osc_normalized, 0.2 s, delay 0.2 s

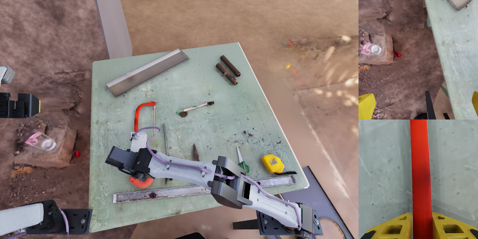R 240 159 19, 52 26 -81, 6 -96 -27, 16. L 278 441 313, 48 1 -88, -1 -100 -1, 94. Camera -26 -18 782, 49 0 -87, 0 -100 0

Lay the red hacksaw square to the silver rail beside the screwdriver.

[-0.007, -0.002, -0.006, -0.004, 0.005, 0.005, 0.31, 0.000, 0.000, 0.000, 0.000, 0.000, 0.000, -1.00]
